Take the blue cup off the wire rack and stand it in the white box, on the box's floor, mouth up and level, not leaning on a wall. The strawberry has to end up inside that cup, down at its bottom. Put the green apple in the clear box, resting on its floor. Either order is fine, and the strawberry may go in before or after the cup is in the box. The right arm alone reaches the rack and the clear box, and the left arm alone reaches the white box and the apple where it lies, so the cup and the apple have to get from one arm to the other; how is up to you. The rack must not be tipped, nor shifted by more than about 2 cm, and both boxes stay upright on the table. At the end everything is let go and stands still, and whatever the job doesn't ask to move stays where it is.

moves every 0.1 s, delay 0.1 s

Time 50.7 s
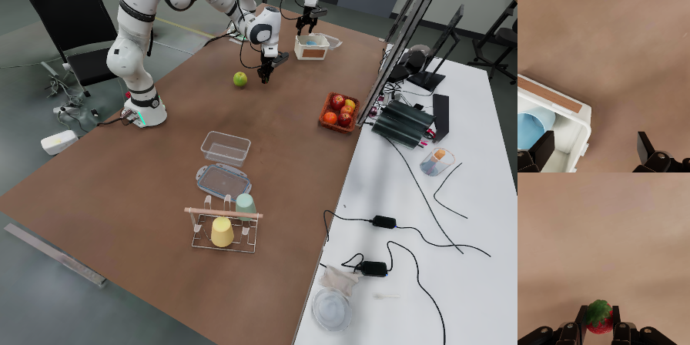C554 R527695555501600502436502423030e435573500 L586674656499600500416499446088e504551724

R534511525498508502490 L478502484500496499500
R535515527498508502490 L477502483500496499500
R537518528498509502490 L477503483500495499500
R541520530498511502490 L474503480500495499500
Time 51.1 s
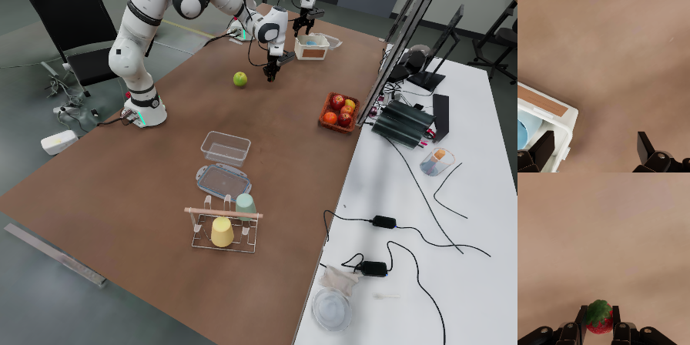C554 R536696562501600502429502430030e441581504 L580674650499600500417500445088e503551723

R533518524498508502490 L479503484500496499500
R532525524498507502490 L479504482500496500500
R529529522498507502490 L479504482500496500500
R528531521498507502490 L479505481500496500500
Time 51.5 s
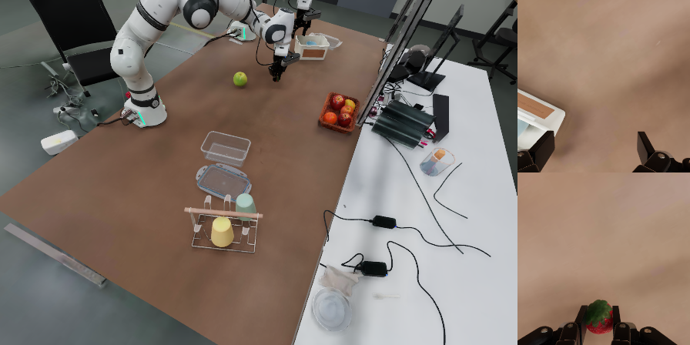C554 R544700568501600502423502436030e447591509 L575674645500600500417500444088e503551723

R524528518498506501490 L482505483500496500500
R518527515498504501490 L484506483500496500500
R512525511498503501490 L486507484499496500500
R508523508498503501490 L487508484499496500500
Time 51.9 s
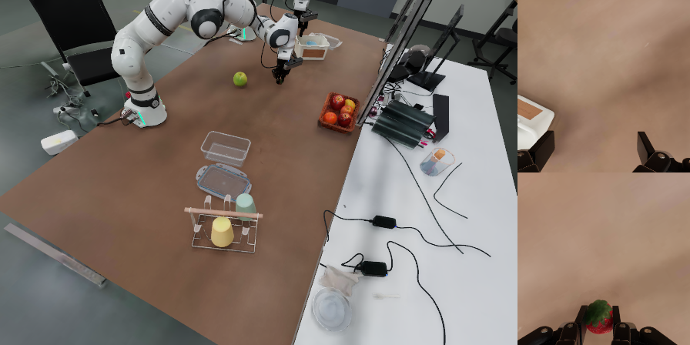C554 R549707572501600502420502441030e451600513 L570674641500600501418500443088e502551722

R506521506498502502490 L489509484499496500500
R505517506498502501490 L491509486499496500500
R503516506 L493511486499497500500
R502516506 L494512486499497500500
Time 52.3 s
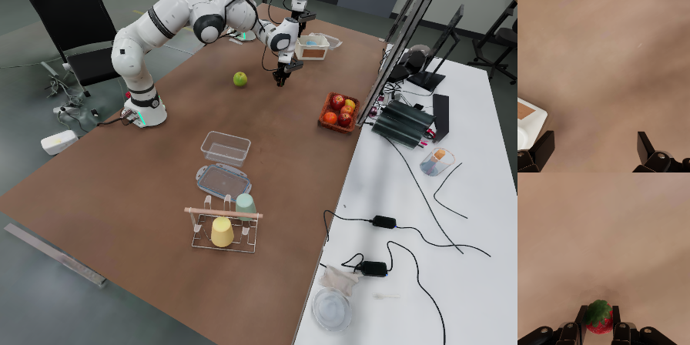C554 R550711572500600502418502442030e452604514 L567674639500600501418500443088e502551722

R501516506 L494514486499497500500
R502516505 L494514485499497499500
R503514505 L496513487499497499500
R503512506 L498511488499497499500
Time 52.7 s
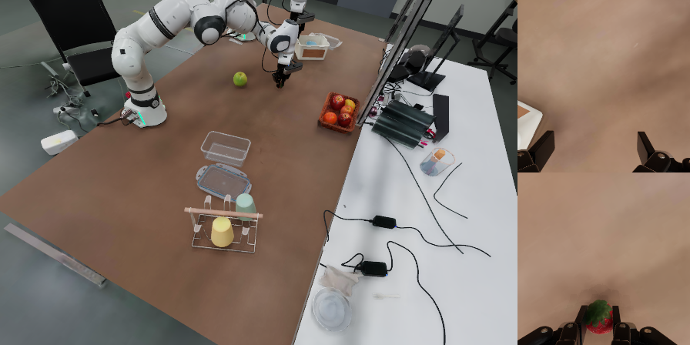C554 R550713572500600502418501443030e452605514 L565676637499600501418500443088e502551721

R504510506 L500510491499497499500
R504509506 L501509491499497499500
R503508506 L501508492499497499500
R503508506 L501508492499497499500
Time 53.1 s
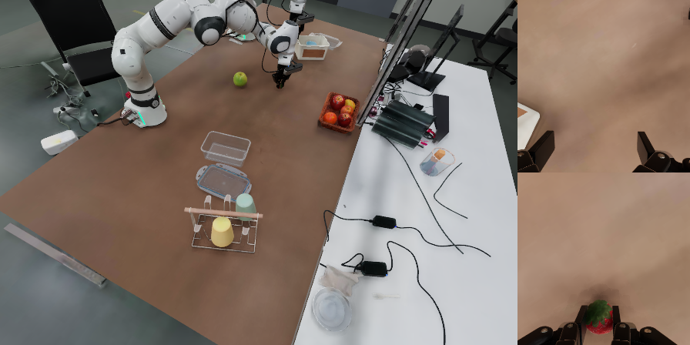C554 R550713572500600502418501443030e452606514 L565676636499600500419499442088e503551720

R503508505 L501508493
R503505504 L502506496
R502502501 L503503499
L504500501
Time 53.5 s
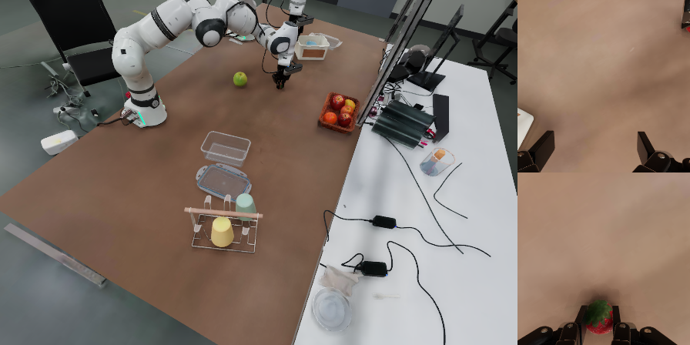C554 R551716574501600501418501442030e453608516 L564679634499600499420499440088e504552719

R499500497 L504498501
R498500497 L503497501
R498500498 L502497500
R498500498 L500498501
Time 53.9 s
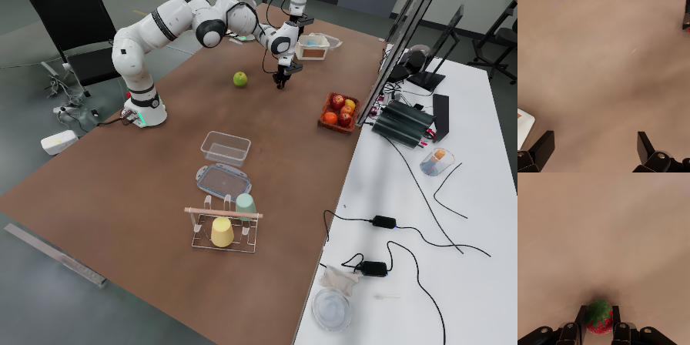C554 R551716574500600500418500443030e453609516 L565679634500600499420499440088e504552719

R498500498
R498500498
R498500499 L499500502
R498500499 L499500502
R498500499 L499500502
R498500499 L499500502
R498500499 L499500502
R498500499 L499500502
R498500499
R498500499
R498499499
R499499499
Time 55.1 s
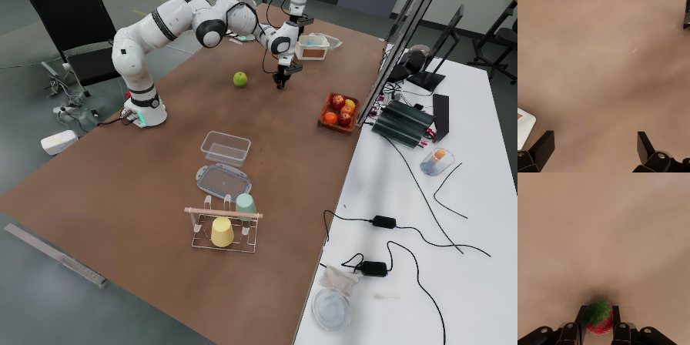C554 R551716574500600500418500443030e453609516 L565678635500600500420500440088e504552719

R498500499500499501540 L500499501500500500466
R499500499500499501540 L500499501500500500466
R499500500500499501540 L500499500500500500467
R501499502500499500540 L500499500500500500483
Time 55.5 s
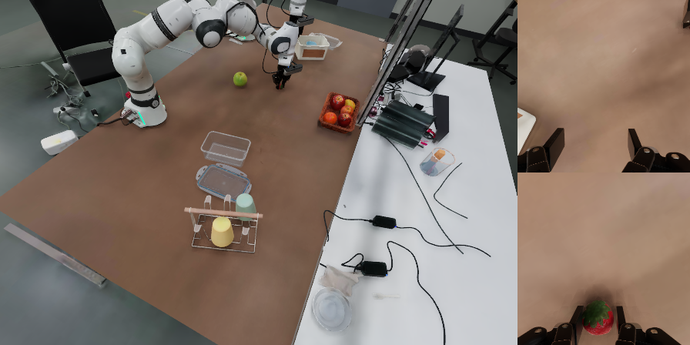C554 R550716573499600499418498443051e453609516 L565678635500600500420500440055e504552719

R503497503501499499537
R503497504501499499524
R503497504501499499512
R503497503
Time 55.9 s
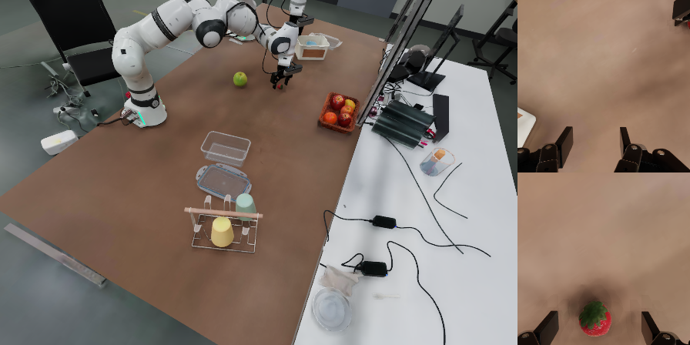C554 R550716573498600499418498443088e453609516 L565679635500600500420500440054e504552719

R503497502
R503498501
R503499501
R502500501
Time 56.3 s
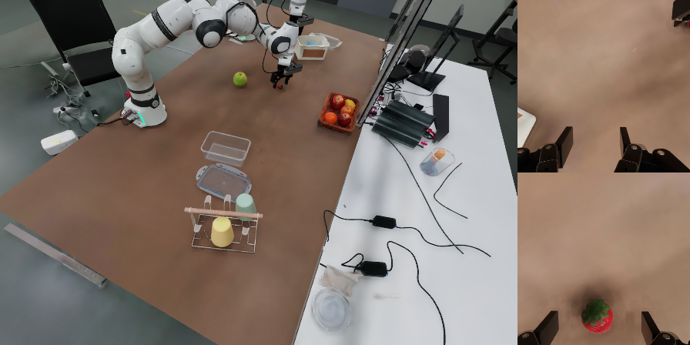C554 R550715573499600500418499442088e453609516 L565679635500600500420500440054e504552719

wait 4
R500490500
R500478500
R496464500
R491453500500499501500
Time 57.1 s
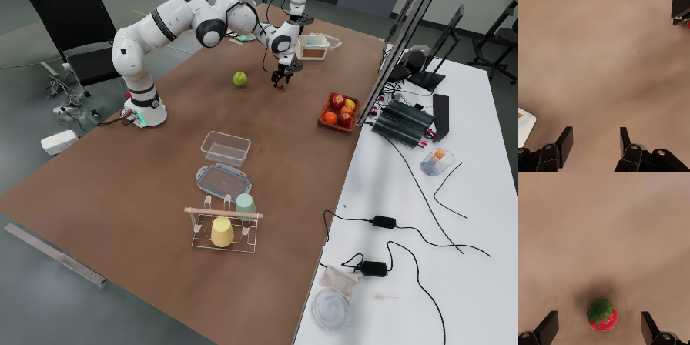C554 R552712574501600501419501442088e452607516 L565678635500600500420500440054e504552719

R487456498
R474460497499498503500 L497503490
R463465497499497503500 L495505479500498500500
R457469497499497503500 L493508472
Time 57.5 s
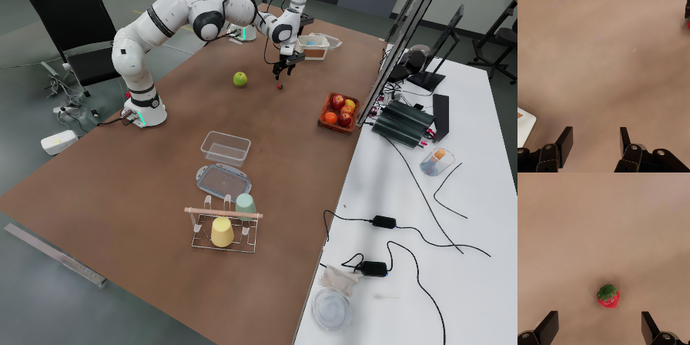C554 R551699575502600500420502440088e449599515 L565678634500600500420500440054e505552719

R449474496499496503500 L491513461500496500500
R445477496500496503500 L490518453501496501500
R444482496500497502500 L490521449501495502500
R442487495501497502500 L490523446500495502500
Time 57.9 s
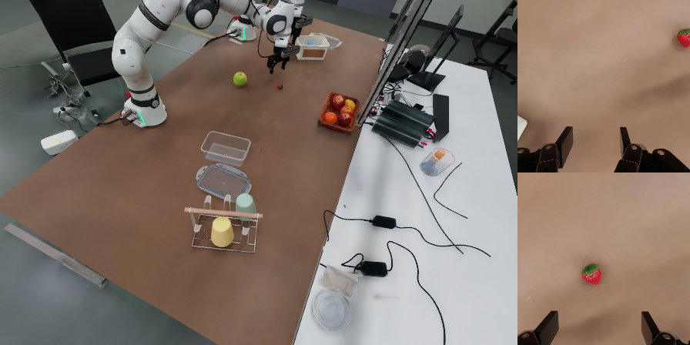C554 R539692576501600499423500436088e444588513 L561678624502600500423501436054e508553715

R441491495501498502500 L491524445500494502500
R441493495501498502500 L491524447500494502500
R440495495501499502500 L490523446501493502500
R440496496501499502500 L489523445501493502500
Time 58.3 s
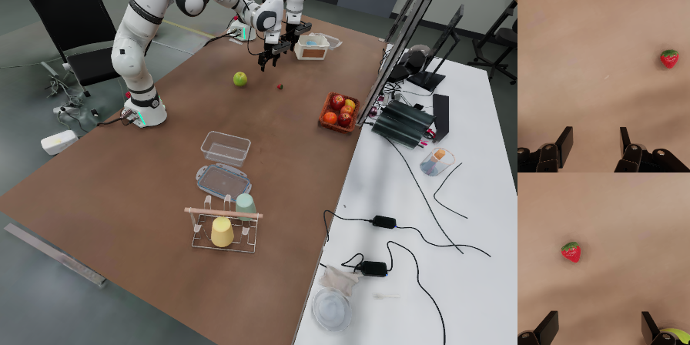C554 R526691577501600499427500431088e436578510 L559682611502600499427501431054e514557706

R441496496502500502500 L490522446501493502500
R441496495502500502500 L490523445500494502500
R442496495 L490524445500494502500
R444497494501501502500 L491524447501494502500
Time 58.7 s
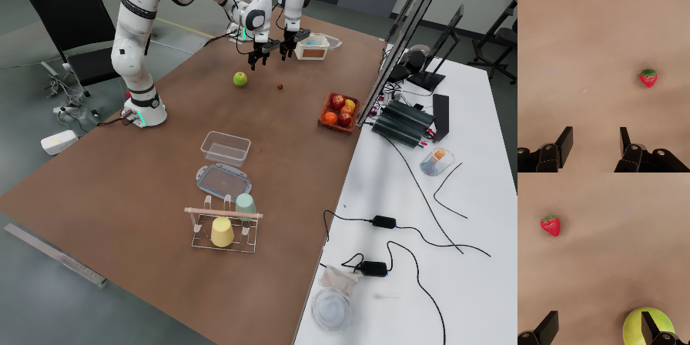C554 R511691578501600499431500427088e429570509 L555685597501600499433500426054e519563697

R448497494 L492523450501495501500
R454498495501503501500 L494522455501496501500
R461498495502503501500 L495520461501497501500
R467497495502504501500 L497519468
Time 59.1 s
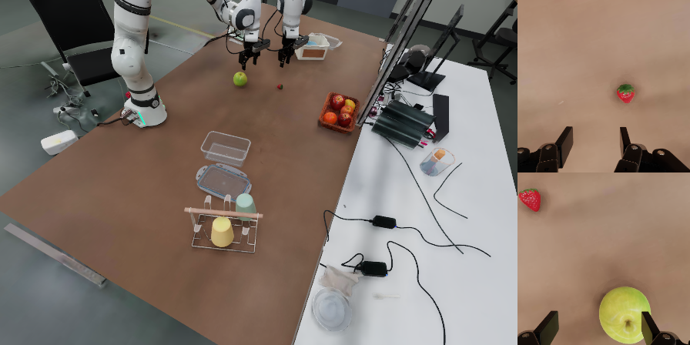C554 R499692578500600499434499425088e423566508 L553688585500600500436500423054e523569689

R473497495502504501500 L498517474501498500500
R478497495502505501500 L499516478
R481498495501505501500 L499515481
R483499496501506501500 L498514482
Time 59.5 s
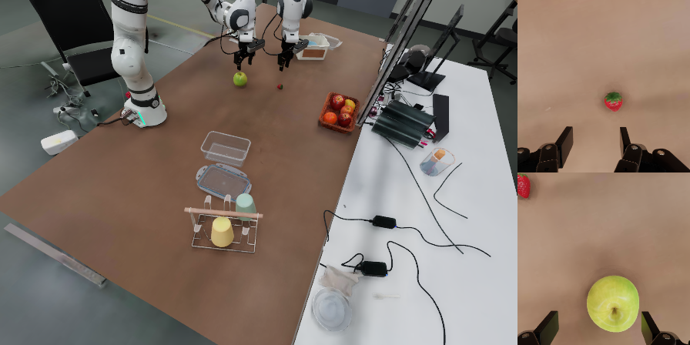C554 R493692578500600499435499424088e420563507 L552690580500600500438500422054e524573685

R484499497502506501500 L498514483
R484499497502506501500 L498514483
R484499497502506501500 L499515483
R486497497501506501500 L499515486
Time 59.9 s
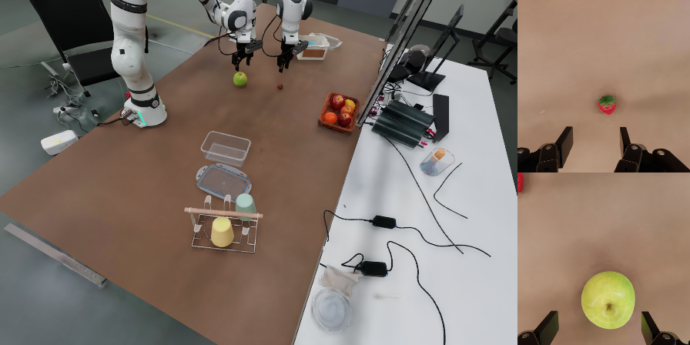C554 R491693578500600499435499424088e419563507 L551690577500600500438500422054e524574683

R489496497501506501500 L500514489
R491495497501505501500 L500514492
R492495497501505501500 L500513493
R492495497501505501500 L500512493
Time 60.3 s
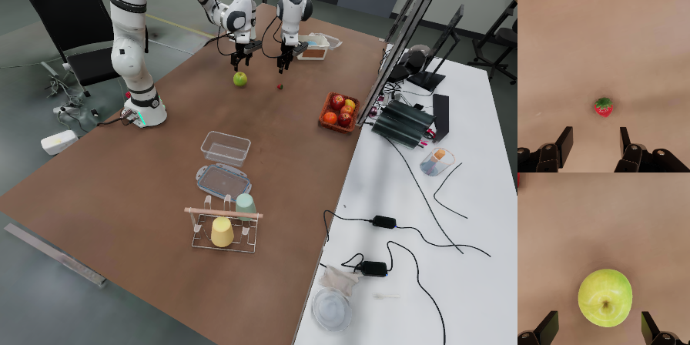C554 R490694578500600499434499424088e419563507 L551691575500600500438500422054e524576681

R492495497501505501500 L500511494
R493495497501505500500 L500508495
R495496497501503500500 L500504497
R498497498
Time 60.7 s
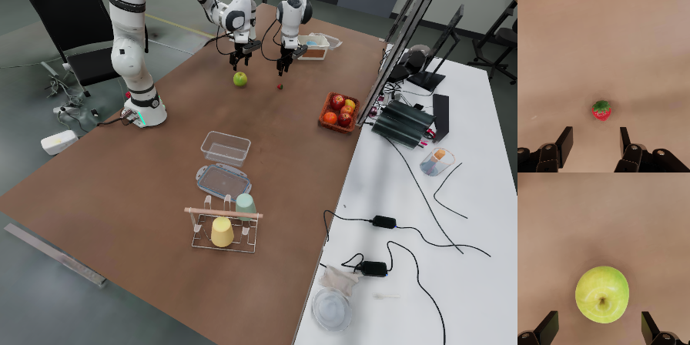C554 R488693577499600500432499427088e417562507 L551694574500600501438501422054e525578680

L501498500
L501497501
R502502500 L500498502
R502502501 L500498502
